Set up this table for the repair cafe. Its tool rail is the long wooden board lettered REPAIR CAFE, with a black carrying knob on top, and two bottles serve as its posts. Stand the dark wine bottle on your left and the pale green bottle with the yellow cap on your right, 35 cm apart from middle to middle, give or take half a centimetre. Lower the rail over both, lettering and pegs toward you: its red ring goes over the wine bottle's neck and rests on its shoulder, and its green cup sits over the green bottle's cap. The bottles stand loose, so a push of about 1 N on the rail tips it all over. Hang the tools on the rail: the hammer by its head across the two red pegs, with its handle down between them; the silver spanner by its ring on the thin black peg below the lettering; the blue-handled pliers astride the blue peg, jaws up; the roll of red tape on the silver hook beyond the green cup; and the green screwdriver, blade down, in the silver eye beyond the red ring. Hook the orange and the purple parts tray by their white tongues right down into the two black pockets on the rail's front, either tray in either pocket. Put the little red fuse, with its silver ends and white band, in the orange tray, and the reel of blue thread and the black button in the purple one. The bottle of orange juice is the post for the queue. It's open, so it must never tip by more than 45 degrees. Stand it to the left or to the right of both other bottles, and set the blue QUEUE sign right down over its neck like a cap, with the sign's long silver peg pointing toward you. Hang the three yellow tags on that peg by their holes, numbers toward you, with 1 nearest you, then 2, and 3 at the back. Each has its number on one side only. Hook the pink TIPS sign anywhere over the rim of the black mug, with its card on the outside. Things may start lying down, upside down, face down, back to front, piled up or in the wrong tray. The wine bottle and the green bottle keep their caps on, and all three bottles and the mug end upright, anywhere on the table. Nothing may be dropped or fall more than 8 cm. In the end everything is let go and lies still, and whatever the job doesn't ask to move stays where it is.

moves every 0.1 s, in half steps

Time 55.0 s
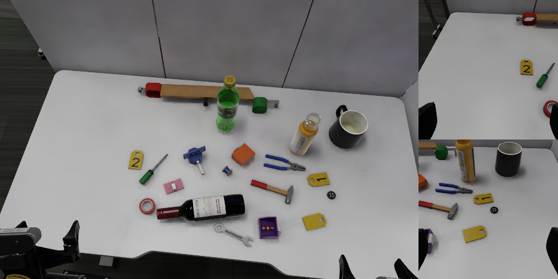C563 R584673271507548587600498492100 L423671288496556583600504502099

L526498517491522507485
L555498536482544514485
L581496551476562519492
L594492557476572517500
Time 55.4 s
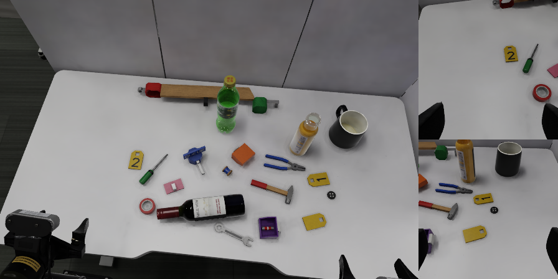C563 R584673271507548587600498492100 L431673293509566574597511478085

L604494558480574515500
L608500557479576513500
L615508555483574512500
L621512554487576510500
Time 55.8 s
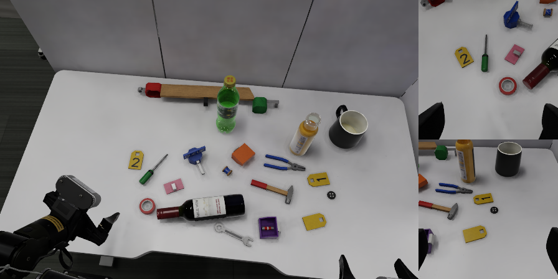C563 R584673271507548587600498492100 L448676301531578554578512438085

L627524549487574506500
L628536545489572505500
L629548537488566501500
L627556533490562501500
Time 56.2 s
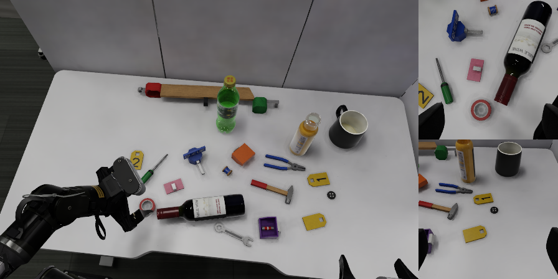C563 R584673271507548587600498492100 L468684307544585530546507412085

L620568526492556501500
L615576520492550501500
L602578512494540499500
L592578509496534498500
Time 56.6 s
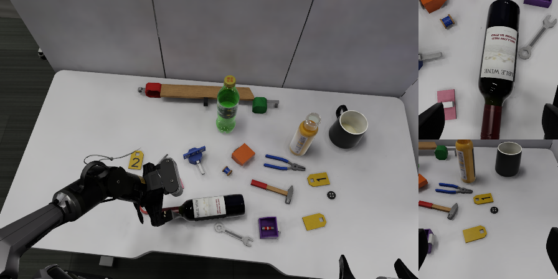C563 R584673271507548587600498492100 L484699310548587510520500402085

L571566507500522498500
L555554507502514498500
L535530508502508498500
L521510508
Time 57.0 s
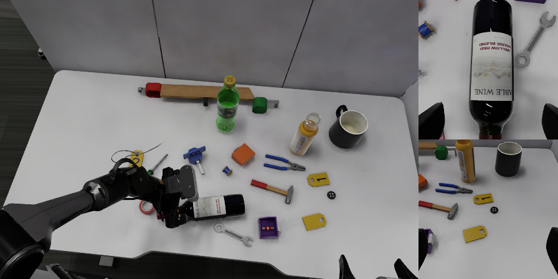C563 R584673271507548587600498492100 L491708310548588505512499401085

L515498504
L512494503
L510496503
L510496503
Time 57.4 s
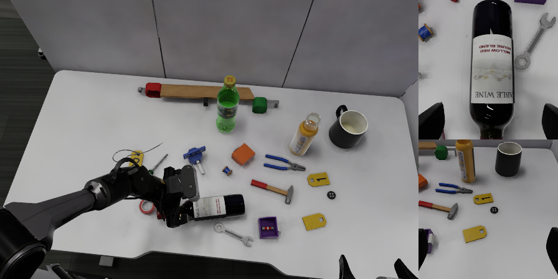C563 R584673271507548587600498492100 L492708310549587505512499401085

L508496503
L506498501
hold
hold
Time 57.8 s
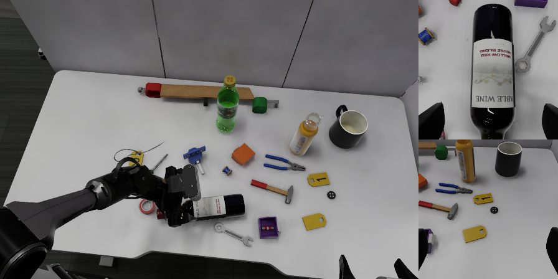C563 R584673271507548587600498492100 L493708310549587505511500401085

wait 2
L512522501
L524544501
L535560504
L537566504
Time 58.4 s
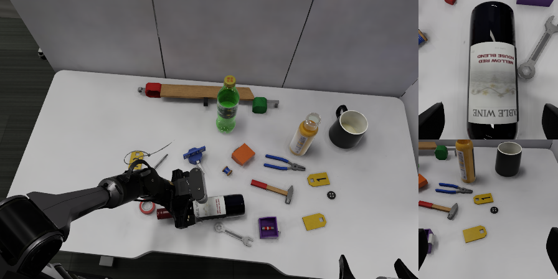C563 R584673271507548587600498492100 L496714311549587505511499401085

L535562504
L535558504
L527542505
L521530504
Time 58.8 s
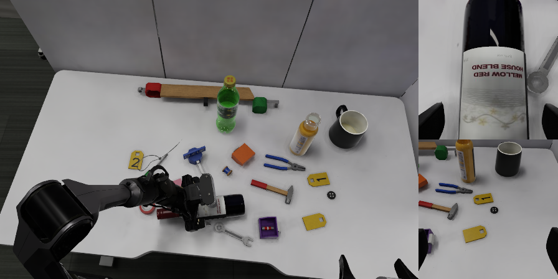C563 R584673271507548587600498492100 L502725311548587506512500401085

L515522504
L514520500
L508512501
L504506500
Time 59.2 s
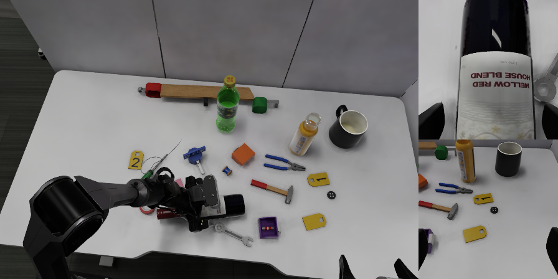C563 R584673271507548587600498492100 L504728312548587506512500401085

hold
hold
L500498498500500500464
L500498498500500500464
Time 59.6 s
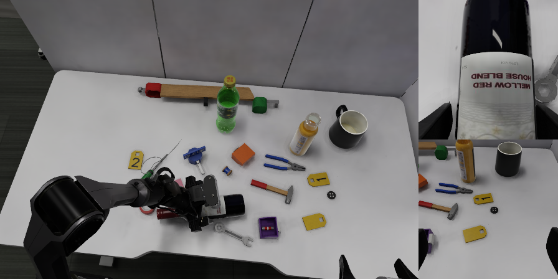C563 R584673271507548587600498492100 L504728312549587506512500401071

L500500498500500500478
L500500500500500500489
L500500500500500500489
L500500500500500500489
L500476500
L500454500
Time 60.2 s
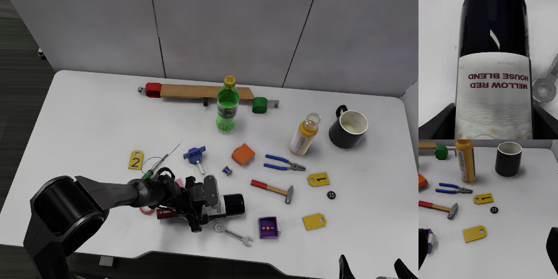C563 R584673271507548587600498492100 L503728312547588506513500401061

L500434500
L506414501
L513422505503500492490
L517440510505498491490
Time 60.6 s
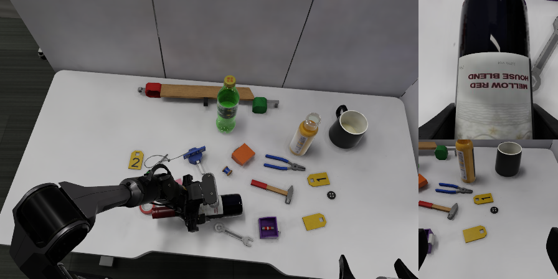C563 R584673271507548587600498492100 L502722310545589504512498401061

L518458512505498491490
L518464512505500491490
L518462512507500491490
L518462514507500491490
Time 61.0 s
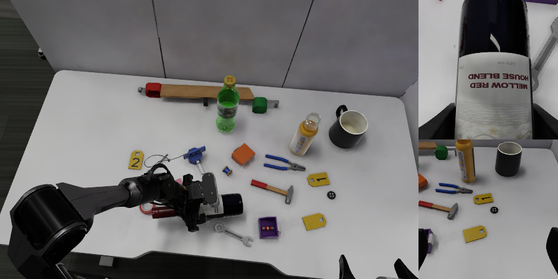C563 R584673271507548587600498492100 L502720310546589504512498401061

L514468512505500491490
L509480509503500494490
L502492504
hold
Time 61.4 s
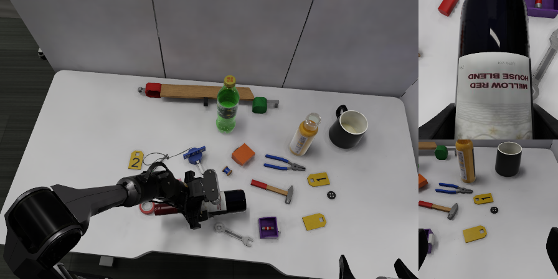C563 R584673271507548587600498492100 L504717311548587505511500401061

hold
hold
L493478505505504507490
L485456508508508515490
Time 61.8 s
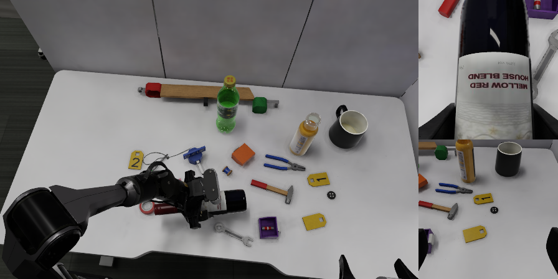C563 R584673271507548587600498492100 L504715311547588505510500401061

L459436531516516532490
L440428550524522545490
L418434572529526555490
L406442588532528561490
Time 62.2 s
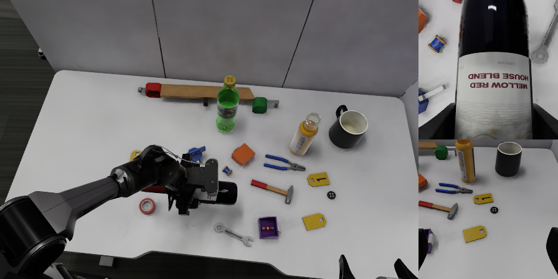C563 R584673271507548587600498492100 L495704319527596509493512401061

L399450599532530563490
L400456605534530562490
L403466611534532562490
L405474614532534565490
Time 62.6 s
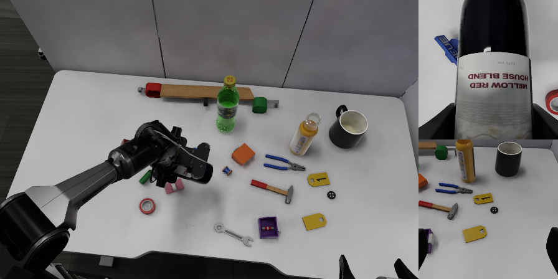C563 R584673271507548587600498492100 L480695335499597524471522407061

L408480618532534567490
L408482622532536567490
L413486627532536569490
L415490631532536569490
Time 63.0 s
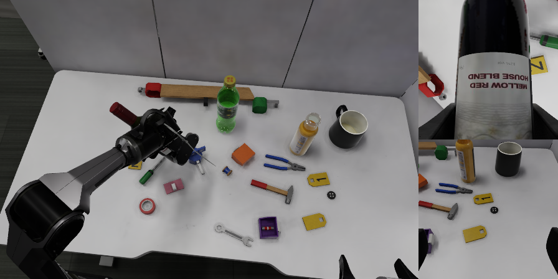C563 R584673271507548587600498492100 L466693353474588541446522419061

L419498633535536570490
L426504634535538570490
L439518626534540568490
L449532613534538566490
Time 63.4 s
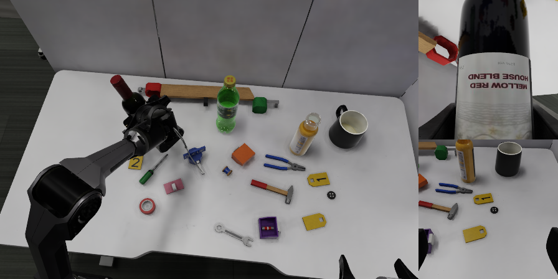C563 R584673271507548587600498492100 L455696373457567560426512434061

L467542581529532555490
L480546553522524546490
L491526529514516531490
L496504517510510519490
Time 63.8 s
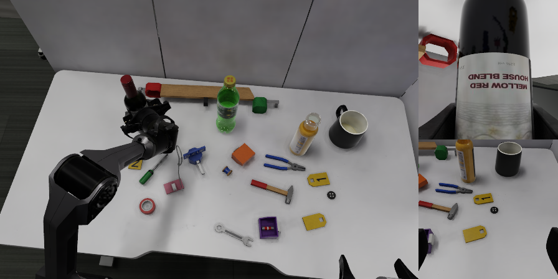C563 R584673271507548587600498492100 L452705380454554571417502444061

L495488509508506513490
L493484507507504511490
L493486505507502511490
L493486505505502511490
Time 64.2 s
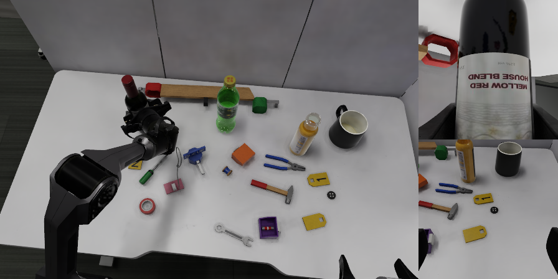C563 R584673271507548587600498492100 L452705381455553572416502446061

L493486505505502511490
L492490503503500510490
L494494501503500506490
hold
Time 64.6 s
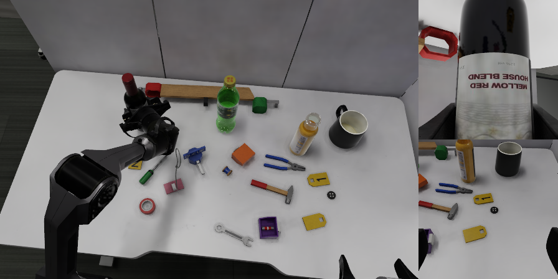C563 R584673271507548587600498492100 L451703381453549573416500446061

hold
hold
hold
L502510500
L502520500
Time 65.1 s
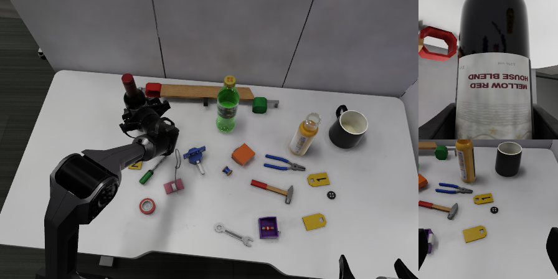C563 R584673271507548587600498492100 L451703381453549573416500446061

L502528502
L502530502
L504524502
L504518500
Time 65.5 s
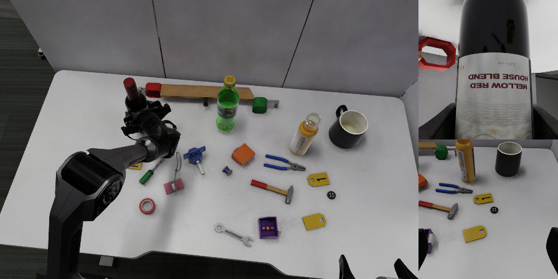C563 R584673271507548587600498492100 L451708381453549573416500446061

L502514500
L502512500
L502510500
L502506500
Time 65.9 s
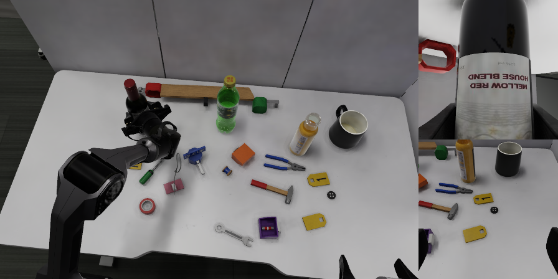C563 R584673271507548587600498492100 L451709382453549574416500446061

L502506500496502498526
L502506498496500498526
L504510498496502498517
L503528494492502499500
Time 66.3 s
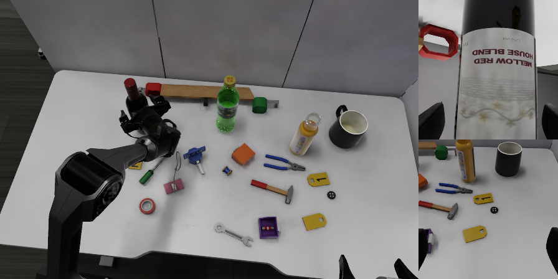C563 R584673271507548587600498492100 L451705383453546575416502446085

L503532492490502499500
L503530492492502499500
L503528494492502499500
L511516476492500499500
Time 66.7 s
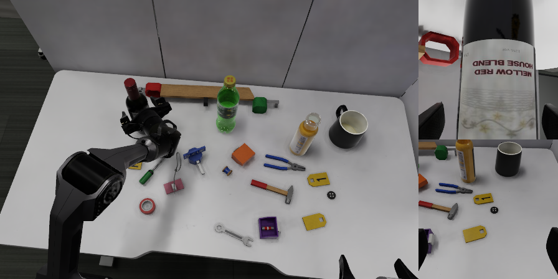C563 R584673271507548587600498492100 L452707382453548575415501447085

L523500459494500499500
L530484450
L528468452
L521462459
